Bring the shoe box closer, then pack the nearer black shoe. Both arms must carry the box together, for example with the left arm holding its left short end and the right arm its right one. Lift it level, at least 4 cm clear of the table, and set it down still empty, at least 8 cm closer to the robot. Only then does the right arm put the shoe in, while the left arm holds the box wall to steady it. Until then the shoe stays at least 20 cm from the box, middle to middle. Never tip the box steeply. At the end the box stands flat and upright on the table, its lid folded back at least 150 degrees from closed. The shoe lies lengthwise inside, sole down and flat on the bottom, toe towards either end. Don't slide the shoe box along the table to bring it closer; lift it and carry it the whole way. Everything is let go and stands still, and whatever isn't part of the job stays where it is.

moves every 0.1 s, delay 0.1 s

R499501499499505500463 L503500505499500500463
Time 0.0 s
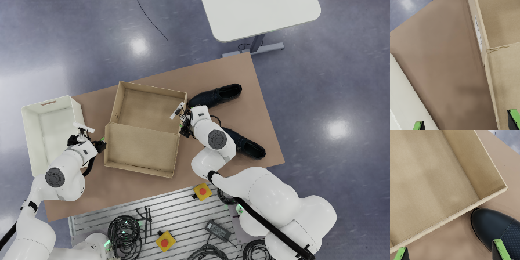C580 R494822323468585541556482581088e577717216 L390823302507585553597507476088e375721166

R498501498497511501463 L505501509498500500463
R496502497496519501466 L510501517496499500465
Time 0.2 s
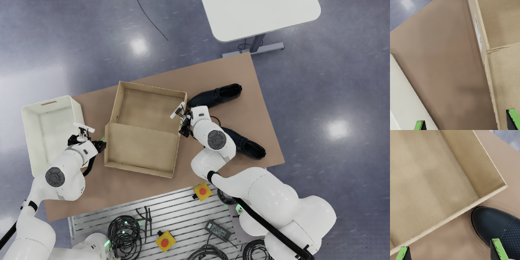C580 R493823322470586542563485576075e576717215 L391823303507585552597507476076e375720168

R495501496495524501476 L512502522495498500474
R494502495494527501486 L515501528493498500484
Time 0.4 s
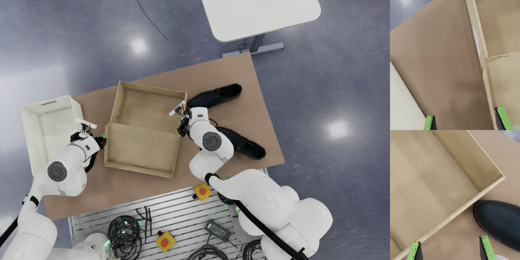C580 R492823321476587543576489565055e572718213 L393824307506587549597506477058e376720173

R493501495493529501500 L516502531493499500493
R494502496493529501500 L518502533492499499500
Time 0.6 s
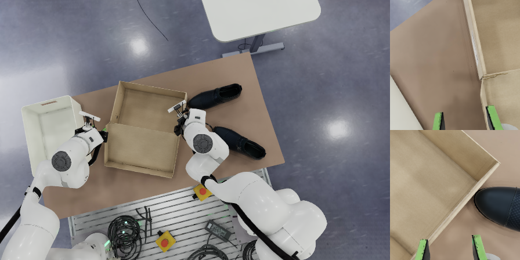C580 R491824320484589542588493547050e569718212 L396824314506589544597504478050e377721180

R493502496494529501500 L518502533492498499500
R493503496494528501500 L516501530493498500500
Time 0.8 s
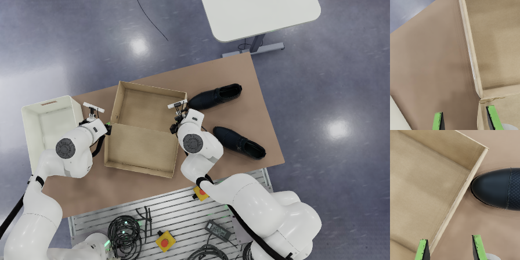C580 R490824319491591541596497527050e565718212 L400825320506592539598502479050e378722188

R493503496494528501500 L515500527494499500500
R493502496494524501500 L512501521495499500500
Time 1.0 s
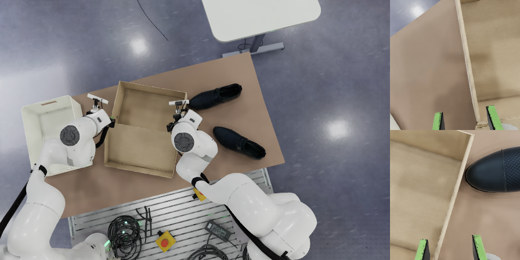C580 R488825318499593537600499507050e563719213 L403826325506593535598502480050e379724194

R495502497495521501500 L511501518496499500500
R496501498496516501500 L509500514497499500500
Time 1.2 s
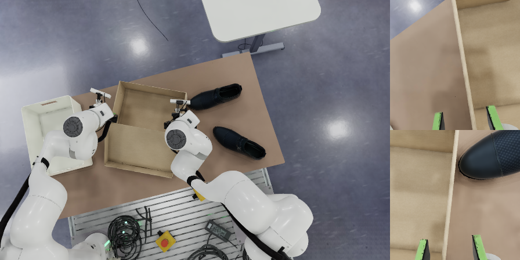C580 R487825317503594533600500491050e561719216 L405826329506594532598501480050e380725199

R497501498497512500500 L507500511497499500500
R498500499499506500500 L503499507
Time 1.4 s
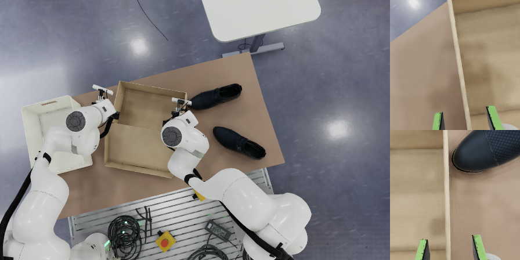C580 R487826316506595531598500482050e561719218 L407826331506595530598500481050e380726202

L502499503
hold
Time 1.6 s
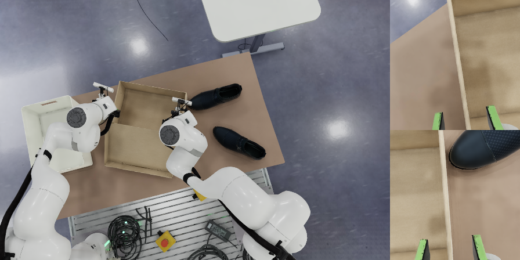C580 R486826316506595530598500481050e560719218 L407826332506595530598500481050e380727203

hold
hold
R500510500500500500478 L500509498500500500478
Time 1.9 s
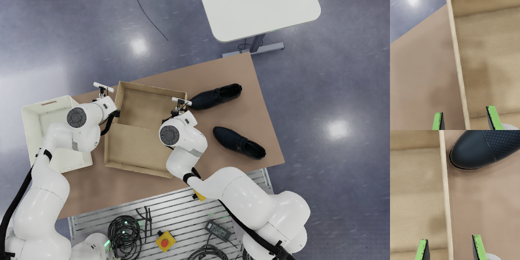C580 R486826316506595531598500481050e560719218 L407826332506595530598500481050e380727203

R499520500500500500478 L500519498500500500478
R498528500500499500482 L500528499501500500481
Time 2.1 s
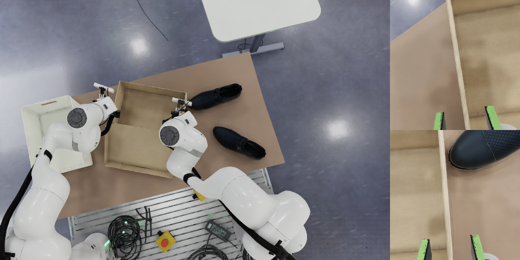C580 R487829316506595531598500481037e560719220 L407829331506595529598500481039e380727204

R498528502500499500492 L500528502501500500490
R499522501 L500522501
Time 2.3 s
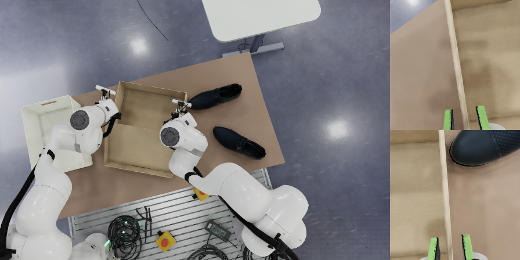C580 R486835316506595531598500481029e560719225 L407836331506595530598500481028e381728206

R499517501 L500516502
R499507501 L500507502
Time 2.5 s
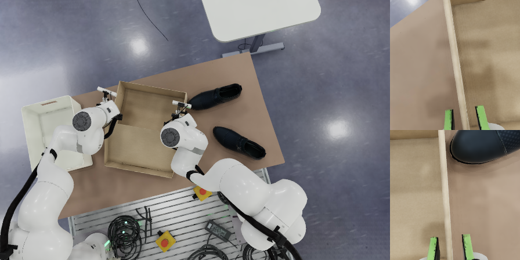C580 R486839316506595530598500481029e559719228 L407839331506595530598500481028e381729207

R499502500 L500502501
L500499501
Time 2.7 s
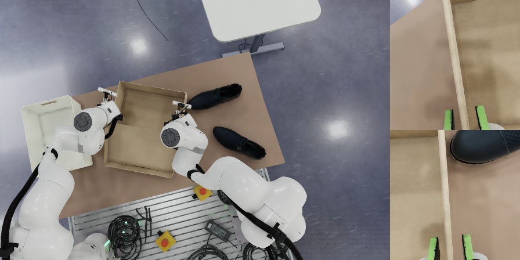C580 R486839316506595531598500481029e559719228 L407840331506595530598500481028e381729208

hold
hold
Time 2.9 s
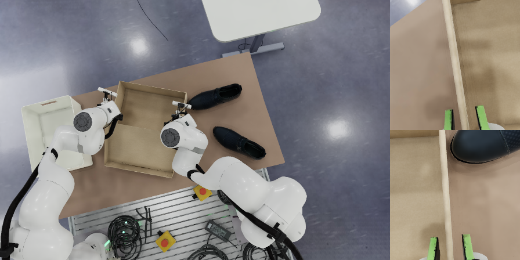C580 R486839316506595531598500481029e559719228 L407840331506595530598500481028e381729208

hold
R500500500500500500472 L500500500500500500472
R500499500500500500472 L500500500500500500472
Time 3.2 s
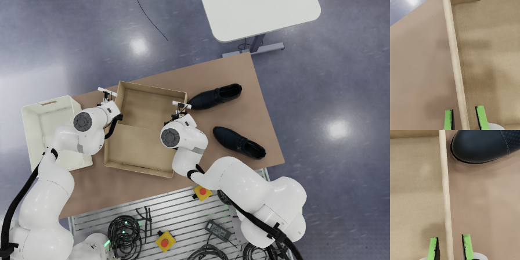C580 R486839316506595531598500481025e559719228 L407840331506595530598500481026e381729208

R500499500500500500475 L500499500500500500475
R500499500500500500485 L500499500500500500484
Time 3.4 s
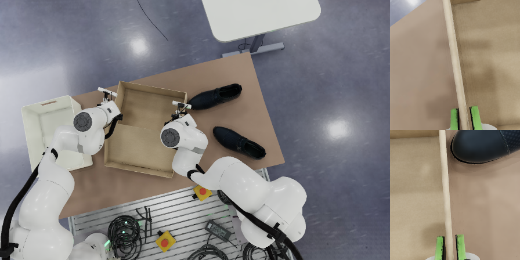C580 R486839316506595531598500481007e559719228 L407840331506595530598500481008e381729208

R499491500500500500494 L500490500500500500493
R499481500500500500494 L500481500500500500493
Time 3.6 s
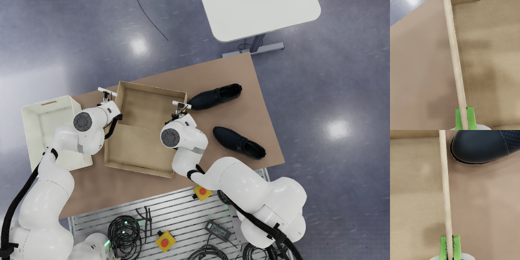C580 R486839316506595531598500481007e559719227 L407839331506595530598500481007e381728207

R499469499500500500494 L500469500500500500493
R500465498 L501465499
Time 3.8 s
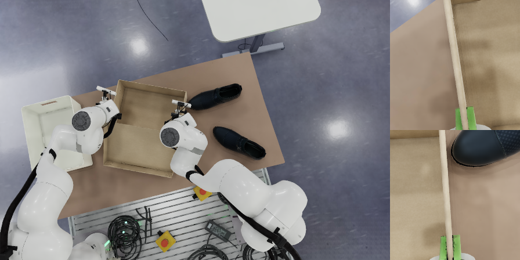C580 R486832316506595531598500481007e560719223 L407833332505595530598501481007e380727205

R501471499 L501471499
R500478500 L501478500
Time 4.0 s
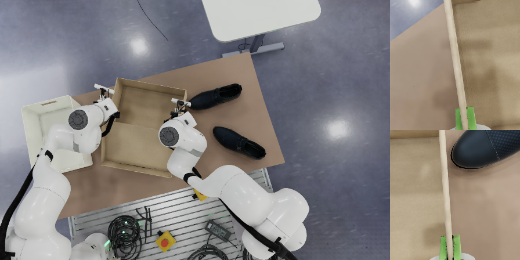C580 R486825316506595531598500481007e560719219 L407825332505595530598501481007e380726202

R500491500 L501491500
R500497500 L501497500
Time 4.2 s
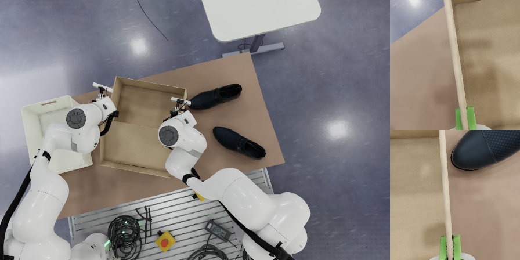C580 R486823317506595531598500481007e560719217 L407823332505595530598501481007e380726201

hold
hold
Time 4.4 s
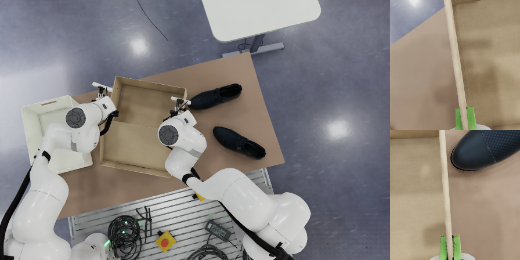C580 R486823316506595531598500481007e561719217 L407823331505595530598501481007e380726201

hold
hold
R499500490 L500500490
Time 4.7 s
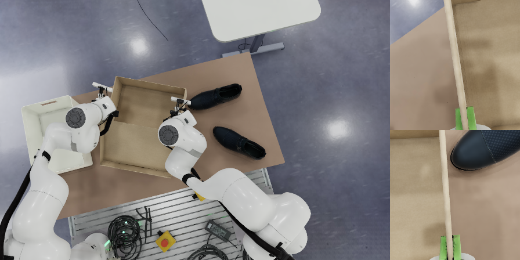C580 R486823316506595531598500481007e561719217 L407823331505595530598500481007e380726201

R498500479 L498500479
R496499463 L496499463
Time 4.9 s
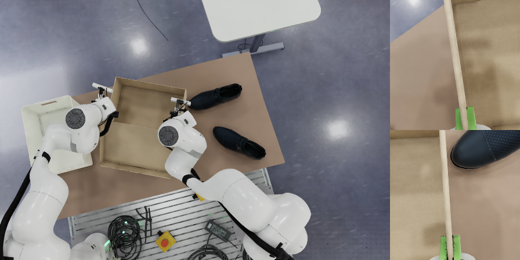C580 R485823313506595530598500481007e561719214 L406824328505595530598500481007e380725198

R495498455 L495499456
R495501454 L495501454
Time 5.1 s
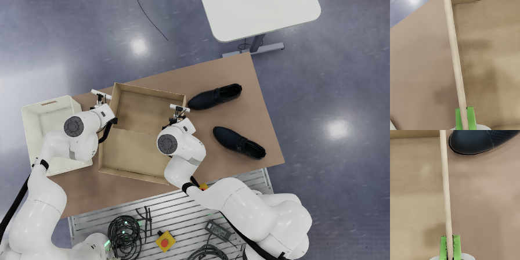C580 R484823303506595531598500481007e563720208 L405823319505595530598500481007e379723190

R495503457 L496503457
R496513468 L497514468
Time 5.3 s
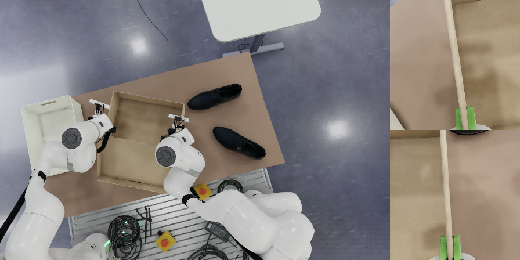C580 R483824294506595531598500482007e564720202 L404824310505595530598500481007e378721182

R497522477 L498522476
R499528491 L500528490
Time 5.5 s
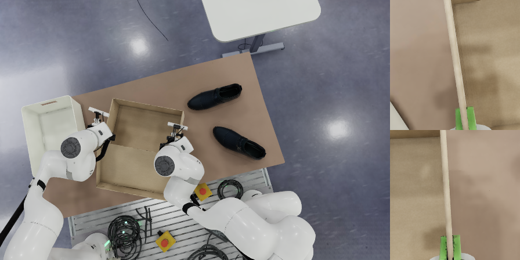C580 R483828289506595531598499482007e565721200 L404828304506595530598500481007e378721179

R499526498 L500526497
R499521503 L500521503
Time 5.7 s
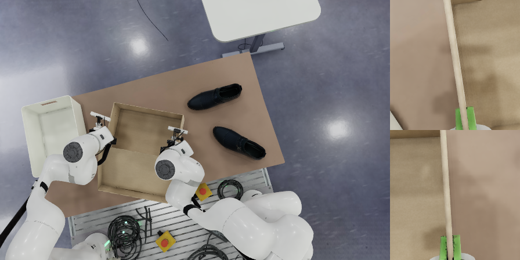C580 R483833288506595530598499482007e563721202 L404833303506595530598500481007e378721181

R499518502 L500518502
R499512501 L499512501
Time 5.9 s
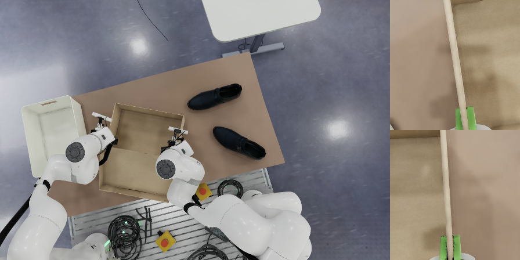C580 R483837288506595530598499482007e562720204 L404837304506595530598500481007e379721183

R499509501 L500509500
R499504501 L500504501
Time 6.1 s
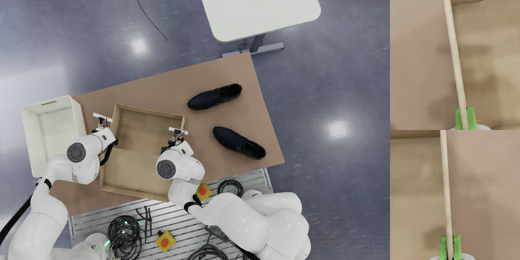C580 R483839288506595530598500482007e561720205 L404839303506595530598500481007e379721184

R499502502 L500502501
hold
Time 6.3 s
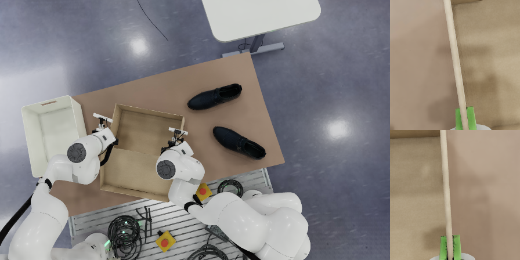C580 R482839288506595531598500482007e561720205 L403839303506595530598500481007e379721184

hold
hold
hold
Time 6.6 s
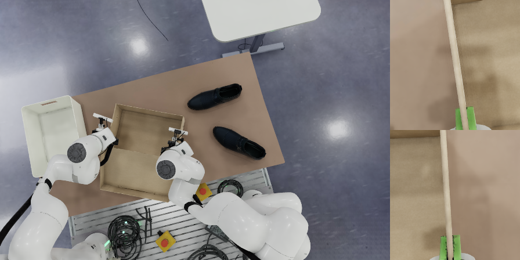C580 R482839288506595531598500482007e561720205 L403839304506595530598500481007e379721184

hold
hold
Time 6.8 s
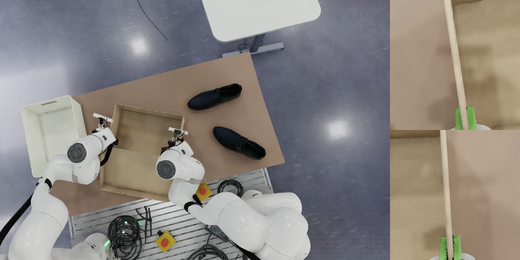C580 R482839288506595531598500481007e561720205 L403839304506595530598500481007e379721185

hold
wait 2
R500500501500500501540
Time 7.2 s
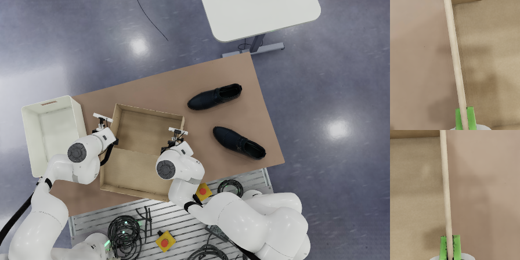C580 R482839288506595531598500481007e561720205 L403840304506595530598500481007e379721185

R500500501500500501540
R500488500500500500540
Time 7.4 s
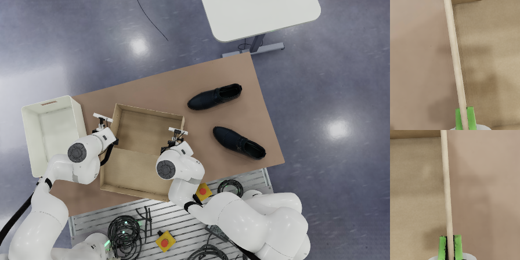C580 R482839289505595531598501481019e561720205 L404840304506595530598500481007e379721185

R501477498500500499540
R503455498500499500540 L498500500
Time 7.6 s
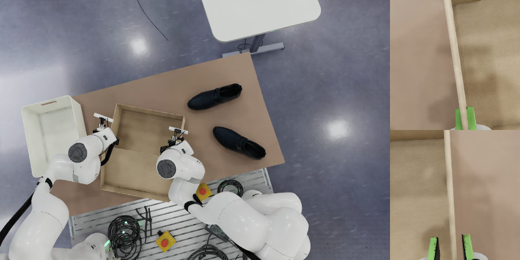C580 R482835289506595531598500481038e563720203 L404840304506595530598500481007e379721185

R507445497499498500540
R529455498496489499540
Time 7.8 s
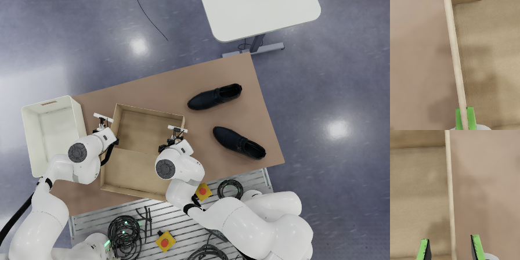C580 R483824289505595532599500483057e567721198 L404840304506595530598500481007e379721185

R549472499493480497532
R565494502492476498522
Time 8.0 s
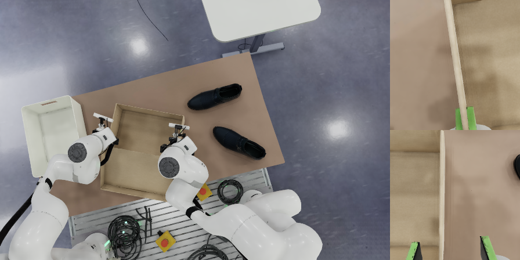C580 R493818290504596528600497497076e574723192 L404840304506595530598500481007e379721185

R564502500493474498513
R563507499493473498500
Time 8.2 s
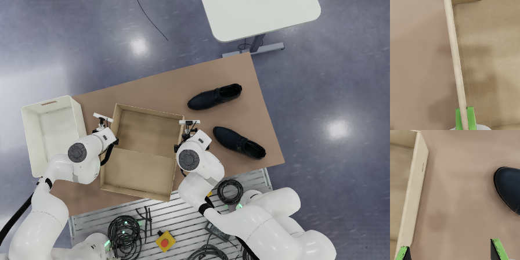C580 R506818290502597524598494517088e582725188 L404840304506595530598500481007e379721185

R564506500492474499500
R564505501492474498500
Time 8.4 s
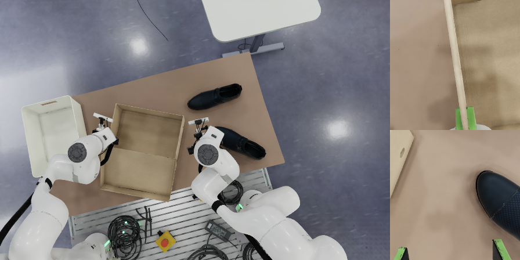C580 R520820291499598518593494536088e589727185 L404840304506595530598500481007e379721185

R563506501493473498500
R561509501493473498500
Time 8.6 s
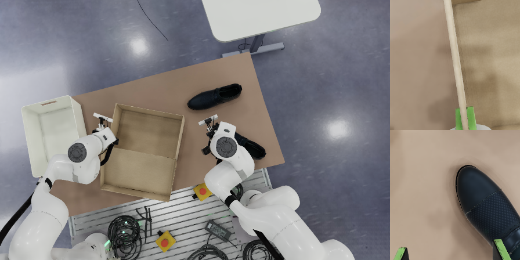C580 R534821292499599513584494554088e595729183 L404840304506595530598500481007e379721185

R561511501493474498500
R553516501493477498500
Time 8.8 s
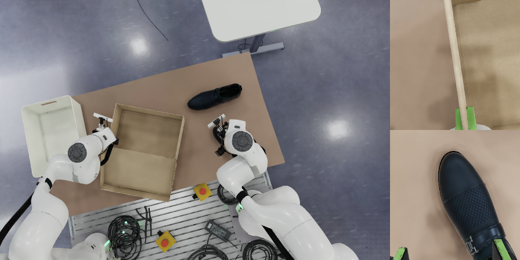C580 R547824292499600507572496570088e598731181 L404840304506595530598500481007e379721185

R543519501494480499500
R528519500496484500500
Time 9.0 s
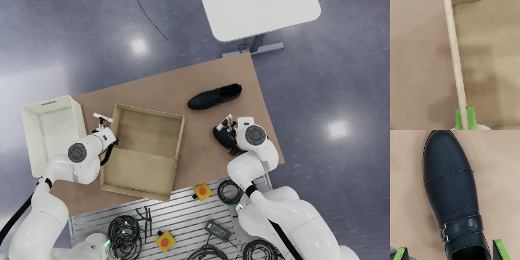C580 R556828292500600503560498580088e599731182 L404840304506595530598500481007e379721185

R520516501497489500500
R508508500499494500500
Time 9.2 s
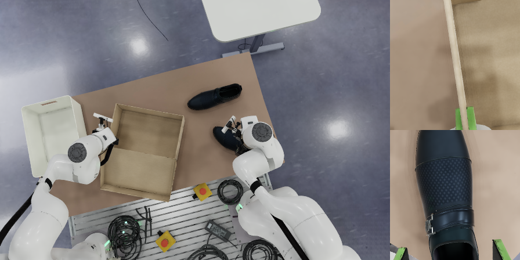C580 R561831292500600501554500584088e599731183 L404840304506595530598500481007e379721185

R501502500
R498499499
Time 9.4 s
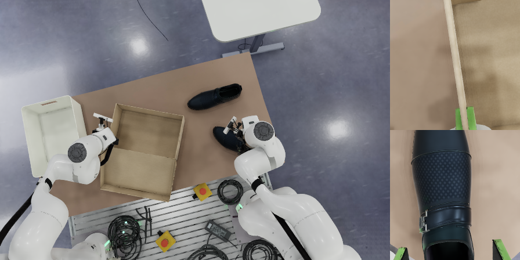C580 R562832293500600501552499585088e599730184 L404840304506595530598500481007e379721185

R498499498
R498499498
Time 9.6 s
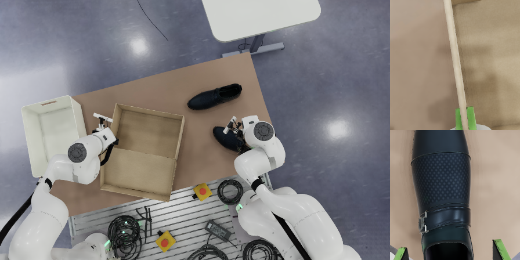C580 R562832293500600501552499585088e599730184 L404840304506595530598500481007e379721185

R498499498
hold
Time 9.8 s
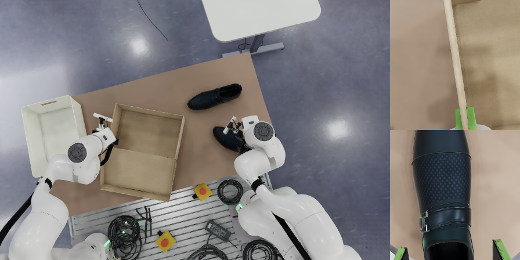C580 R561832292500600501552500585088e600731183 L404840304506595530598500481007e379721185

hold
hold
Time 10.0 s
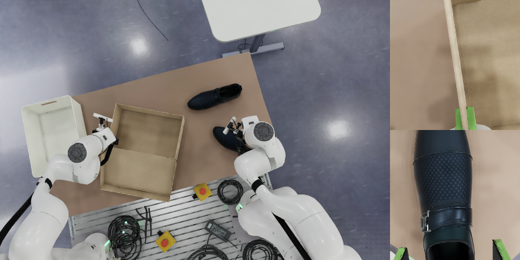C580 R561832292500600500552500585088e600731183 L404840304506595530598500481007e379721185

hold
R500508498
R500516497500501500500
R500523498
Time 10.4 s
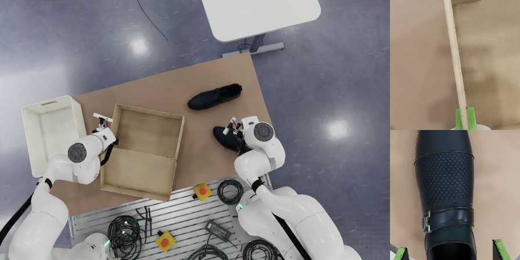C580 R561835291499600500552500585088e599730184 L404840304506595530598500481007e379721185

R501524501
R502523502
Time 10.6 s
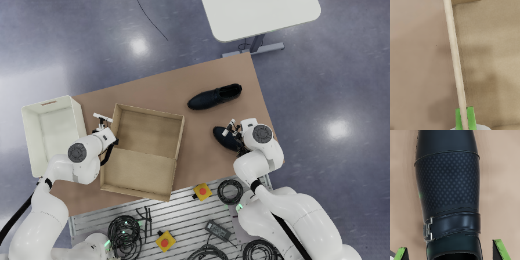C580 R561839291499600500553500585088e599729186 L403840304506595530598500481007e379721185

R501523502
R501518502
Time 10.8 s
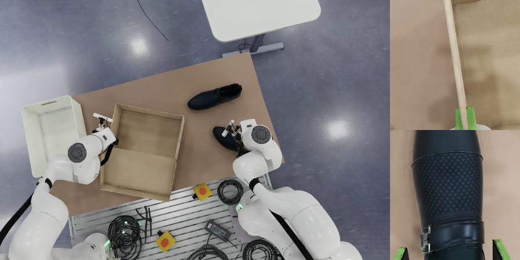C580 R561844291499600500553500585088e597727188 L403840304506595530598500481007e379721185

R501514502
R502506502
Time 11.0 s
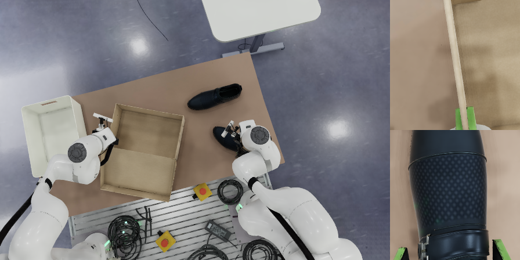C580 R561847291499600500553500585088e596726191 L403840304506595530598500481007e379721185

R502503502
R502501502
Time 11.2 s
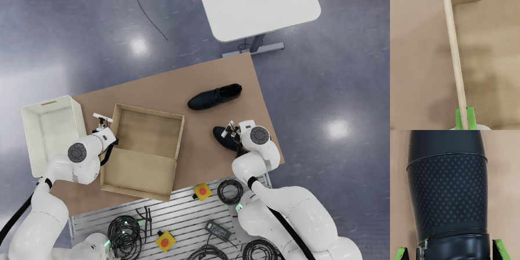C580 R561847291499600500553500585088e596726191 L403840304506595530598500481007e379721185

R502501501
R502500501
R502500501
hold
